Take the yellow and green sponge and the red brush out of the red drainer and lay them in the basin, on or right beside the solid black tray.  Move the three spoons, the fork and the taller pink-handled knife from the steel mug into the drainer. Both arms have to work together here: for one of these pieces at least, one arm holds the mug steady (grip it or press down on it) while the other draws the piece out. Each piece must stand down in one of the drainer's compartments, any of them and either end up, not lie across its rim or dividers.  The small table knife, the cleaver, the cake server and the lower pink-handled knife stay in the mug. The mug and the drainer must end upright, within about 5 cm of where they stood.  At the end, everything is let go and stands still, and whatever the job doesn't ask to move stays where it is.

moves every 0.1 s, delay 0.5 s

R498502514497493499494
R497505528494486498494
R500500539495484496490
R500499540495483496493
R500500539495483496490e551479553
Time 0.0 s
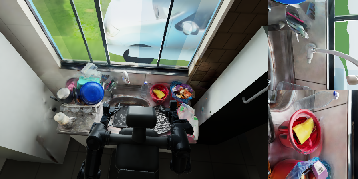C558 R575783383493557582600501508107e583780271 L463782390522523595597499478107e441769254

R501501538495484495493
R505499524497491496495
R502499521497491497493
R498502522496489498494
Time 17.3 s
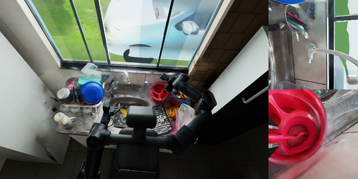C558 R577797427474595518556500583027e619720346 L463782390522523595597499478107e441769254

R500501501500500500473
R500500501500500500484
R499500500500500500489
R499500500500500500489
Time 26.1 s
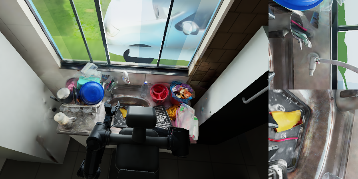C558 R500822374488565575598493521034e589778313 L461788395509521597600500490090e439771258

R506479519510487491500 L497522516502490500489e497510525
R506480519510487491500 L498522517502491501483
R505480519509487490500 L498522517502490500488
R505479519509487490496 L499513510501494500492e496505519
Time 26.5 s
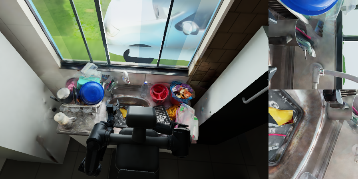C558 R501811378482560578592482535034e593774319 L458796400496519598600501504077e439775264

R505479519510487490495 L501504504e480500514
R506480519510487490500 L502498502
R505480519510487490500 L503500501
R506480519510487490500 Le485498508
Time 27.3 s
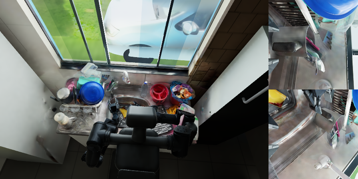C558 R504797391464547581564449558030e603760335 L455808408476515596597500524051e439780277

R505483515508490492500 Le485497508
R504488512506492494500e508482504 Le484497508
R503493507504496496500
R503495505503497497495
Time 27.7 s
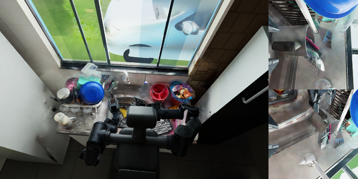C558 R506789399454541578542433561030e608747342 L456808409476515596597500524051e435780279

R502495505502496497495
R502494506503496497500
R502495506503497497500
R502496505502497497500 Le491498505
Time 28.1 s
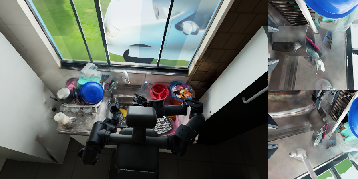C558 R507783404447539576528424558030e612738345 L456808409476515596597500524051e432779281

R502495506503497497500 Le491498505
R503496506503497497500
R502499503
R502500502
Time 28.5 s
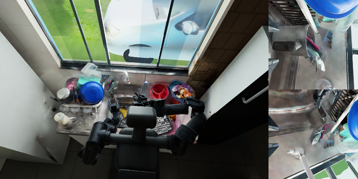C558 R507781406445538574522421557025e613734346 L456808409476515596597500524051e432779281

hold
hold
hold
hold
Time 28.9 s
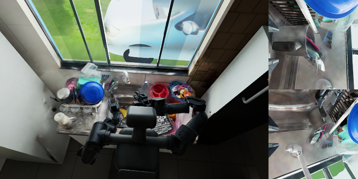C558 R508779407443538573517418555025e614732346 L456808409476515596597500524051e430779282

hold
R495502504506496497500 L498501508
R489504508512493493500 L497503516
R486507508514492491500 L496503521
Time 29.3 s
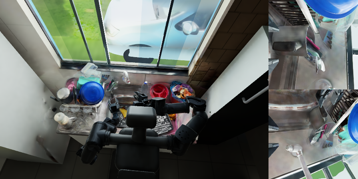C558 R508779408443538573516418555025e614731347 L456808409476515596597500524051e430779283

R485506508514491491500 L495502521
R486507509515491491495 L495502521
R486507510515492491495 L495502521
R486507509514492491495 L497501514500499500466
R486506509515491491500 L498499506500499500466
R486506510515492491500 L500500501500500499475
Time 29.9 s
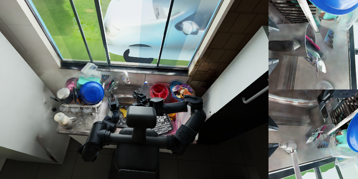C558 R504780411439530573504409541025e610730350 L455809414477516596597500524051e431780287

R486507510515492491500 L499500500500500500492e494498503
R485505509515491491500 L498500497500504500493e486495500
R486506509515492491500 L497500494500508500493
R485506510515492491494e482502507 L497500491500509500493
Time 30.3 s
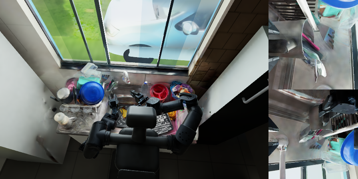C558 R499782414434523572491403523020e605729354 L453810420476515596597500524041e432781292

R485507509514492491494e482504506 L497500491500509500490
R485508511514492491495 L498500494500506500490
R481508511515492492500 L500500497
R478507513514494493500 L501500498500500500504
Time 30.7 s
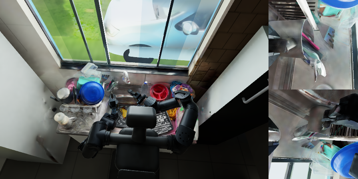C558 R493785418427515567476403496019e596727358 L453810420480516597598500521023e429780292

R477507512512496495500
R479506510509496497500e479517499 L501500498500500500490
R487505505505498498500e491515497
R492504505502501500500 L500500499500500500504
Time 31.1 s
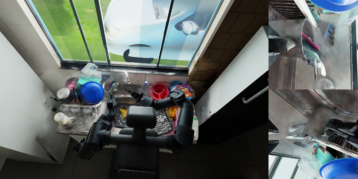C558 R487787423421510561467410472013e588728361 L452810418489515598599500511023e423777289

R489503504502500501500
R488502505502499501500 L500500500500500500490
R490502504502500500500
R492501503e496513495 L500500500500500500504
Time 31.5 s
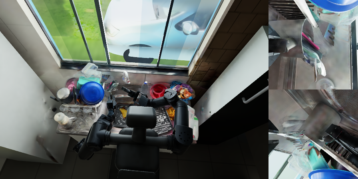C558 R479788427418505557464418455013e579732362 L452810418489515598599500511023e423777289

R492501502502500500500e498514494
R496502504 L500500500500500500490
R495503503
R492501501501499501500 L500500500500500500504
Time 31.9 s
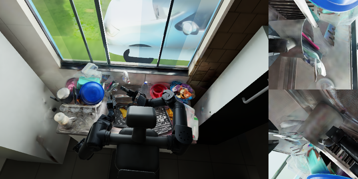C558 R476789429418504557464420453013e576735361 L452810418489515598599500511023e423777289

R495500500
R497501499e500506497 L500500500500500500490
R498500499e501505497
L500500500500500500504
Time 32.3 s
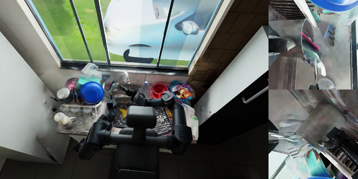C558 R474790431418503558463421451013e574739360 L452810418489515598599500511023e423777289

hold
L500500500500500500490
hold
L500500500500500500504
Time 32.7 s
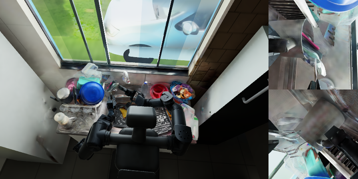C558 R472790431418501557464422449013e572740359 L452810418489515598599500511023e423777289

hold
R493502503 L500500500500500500490
R487503506
R487502504 L500500500500500500504
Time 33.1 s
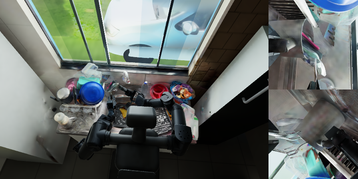C558 R472790431418501557464421450013e572741359 L452810418489515598599500511023e423777289

R490499502
R492498502e497507497 L500500500500500500490
R491496501e498507496
R494496502 L500500500500500500504
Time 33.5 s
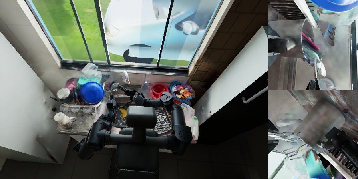C558 R471791433418502557464421450013e571741359 L452810418489515598599500511023e423777289

R494496501
R493496500 L500500500500500500490
R496499501500499500487
R500502503500499500487 L500500500500500500504
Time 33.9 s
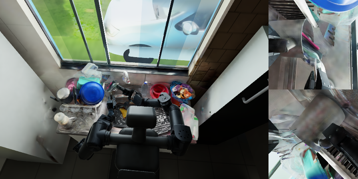C558 R466790433417501556464422449013e567743358 L452810418489515598599500511023e423777289

R502501503500500500494e501508496
Re502508496 L500500500500500500490
hold
L500500500500500500504
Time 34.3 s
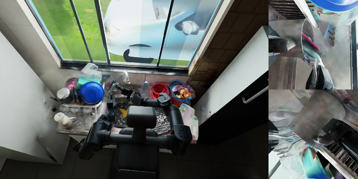C558 R464789433418502557464421450009e566744357 L452810418489515598599500511023e423777289

hold
L500500500500500500490
hold
R501497502501501502497 L500500500500500500504
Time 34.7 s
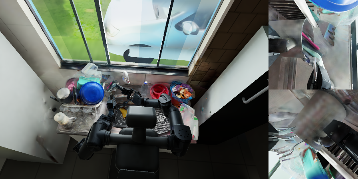C558 R465790434417502556464421450004e566745356 L452810418489515598599500511023e423777289

R502494505502502504497
R502492506503503504497 L500500500500500500490
R501491506503503503497
R500494503502502502497 L500500500500500500504
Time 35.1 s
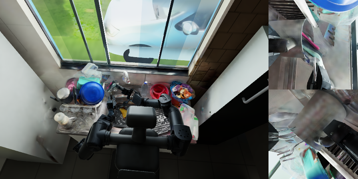C558 R465790434417501556464421450004e566746356 L452810418489515598599500511023e423777289

R499497501e500505497
L500500500500500500490
hold
L500500500500500500504
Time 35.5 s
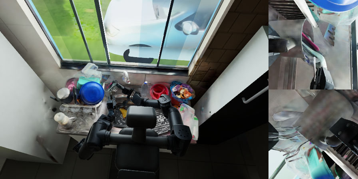C558 R466787436419496559466421449004e566747356 L452810418489515598599500511023e423777289

hold
L500500500500500500490
R509490496497504501497
R518480493495509501497 L500500500500500500504
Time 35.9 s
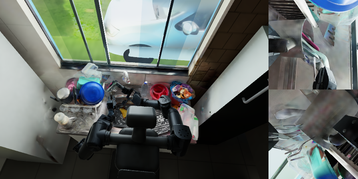C558 R466786437420495560466421448004e565748355 L452810418489515598599500511023e423777289

R525471492493511503497
R525469492492511505497 L500500500500500500490
R524468493490509509497
R524469495488508512497 L500500500500500500504
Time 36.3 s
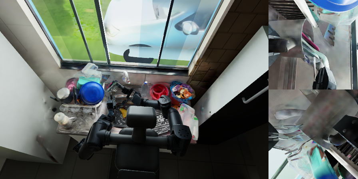C558 R466786437421495561466421450004e567748355 L452810418489515598599500511023e423777289

R524469497488507514497e527504490
R523471496488506515497e524507488 L500500500500500500490
R514485498492504509497
R505494500498502503497 L500500500500500500504
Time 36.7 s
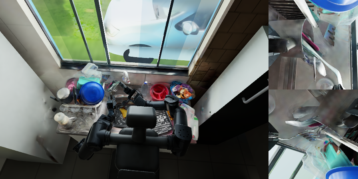C558 R475777434431500573463414465004e580745355 L452810418489515598599500511023e423777289

R501500500
L500500500500500500490
hold
L500500500500500500504
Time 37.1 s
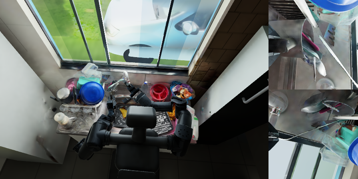C558 R484766432438502578476404483004e589746353 L452810418489515598599500511023e423777289

hold
L500500500500500500490
hold
R510495490500499498497 L500500500500500500504
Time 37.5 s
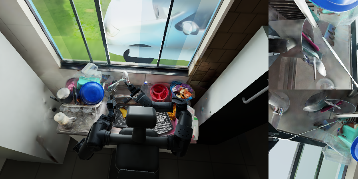C558 R484765432439502579477404484004e590746352 L452810418489515598599500511023e423777289

R521491481501498496497
R527490478501498495497 L500500500500500500490
R528491478500499493497
R528491477499499492497 L500500500500500500504
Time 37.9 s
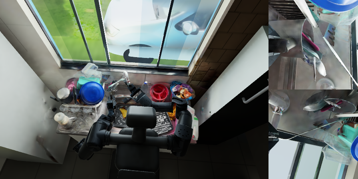C558 R484765432439502579477404484004e591746352 L452810418489515598599500511023e423777289

R528490478499499491497
R528490479498499489497 L500500500500500500490
R528490478498499488497
R526490480498499489497 L500500500500500500504
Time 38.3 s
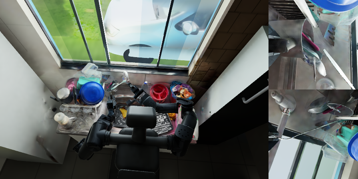C558 R492762425437504578472405483004e600742350 L452810418489515598599500511023e423777289

R527492481497500488497
R530491481497501486497 L500500500500500500490
R524491486498500489497
R527491493498501490497 L500500500500500500504
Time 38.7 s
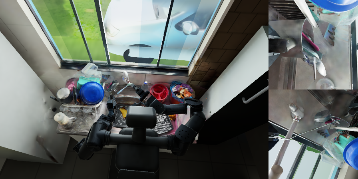C558 R503759416437515577460410485004e613734346 L452810418489515598599500511023e423777289

R534493496498503488497
R533492498499504489497 L500500500500500500490
R532493504499504491497
R534494510498505491497 L500500500500500500504
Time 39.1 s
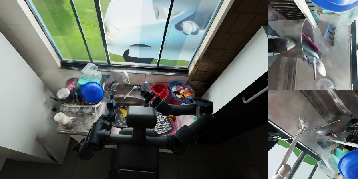C558 R513756408441529575445418488004e623725340 L452810418489515598599500511023e423777289

R537494514499506491497
R535493518500506493497e509495485 L500500500500500500490
R534495521500506495497e507498488
R533497521499507496497 L500500500500500500504
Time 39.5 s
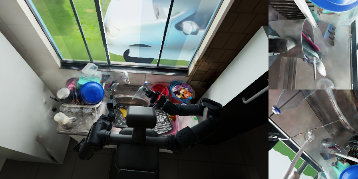C558 R524754407448538576434426492004e630718334 L452810418489515598599500511023e423777289

R533498521499507495497
R533496522500506495497 L500500500500500500490
R533496522500506495497
R533496522500507495497 L500500500500500500504
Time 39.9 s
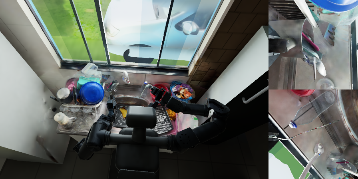C558 R536753411458546578425434498004e634714328 L452810418489515598599500511023e423777289

R533496522500507495497
R532497522500506496497 L500500500500500500490
R532496522500506495497
R532496521500507495497 L500500500500500500504
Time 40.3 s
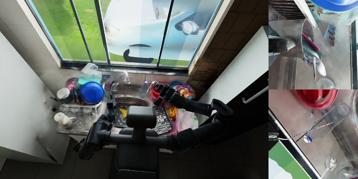C558 R550752420469549581421440506004e636712326 L452810418489515598599500511023e423777289

R529496520500506496497
R519497513500504497497 L500500500500500500490
R515497511500503498497
R514498510500503498497 L500500500500500500504
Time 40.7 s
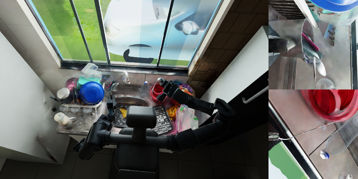C558 R562752429479552583418445513004e636710325 L452810418489515598599500511023e423777289

R515498510500503498497
R512498508499502498497 L500500500500500500490
R510498507e499504501
R508498506500502499497e499504501 L500500500500500500504
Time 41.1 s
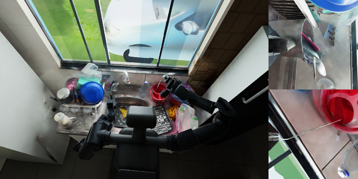C558 R572751436487553584416449519004e636709326 L452810418489515598599500511023e423777289

R507501504
R506502503500501499497 L500500500500500500490
R506501504500501498497
R506501504 L500500500500500500504
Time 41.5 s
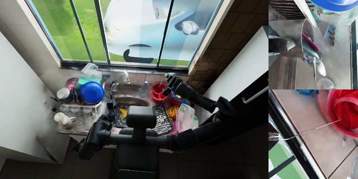C558 R577750439491553584415451522004e635709327 L452810418489515598599500511023e423777289

R505500503
R503500502 L500500500500500500490
hold
L500500500500500500504
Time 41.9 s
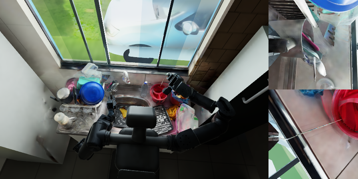C558 R579750441493553585415452523004e635710327 L452810418489515598599500511023e423777289

hold
L500500500500500500490
R498515501
R496530503 L500500500500500500504
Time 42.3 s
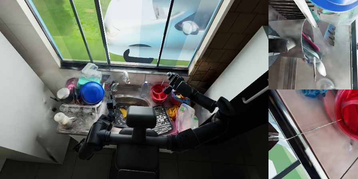C558 R581750442494553585415453524004e635710327 L452810418489515598599500511023e423777289

R496531501
R497532498 L500500500500500500490
R497533498
R497533496 L500500500500500500504
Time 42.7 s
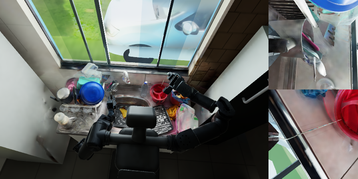C558 R581750442494553585415453524004e635710327 L452810418489515598599500511023e423777289

R497530496
R498525498 L500500500500500500490
R497525497
R498520498 L500500500500500500504
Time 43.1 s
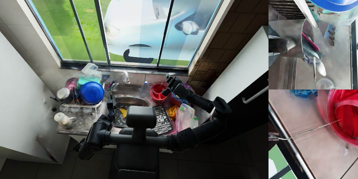C558 R579761443494552585415453523004e633713330 L452810418489515598599500511023e423777289

R498517498
R499513498 L500500500500500500490
R499511498
R500509499 L500500500500500500504
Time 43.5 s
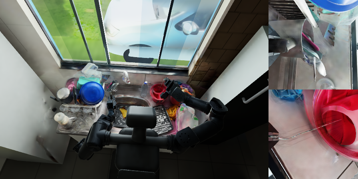C558 R578771442494553585415453523004e632717331 L452810418489515598599500511023e423777289

R500509499
R500508499 L500500500500500500490
R499508499
R500507499 L500500500500500500504
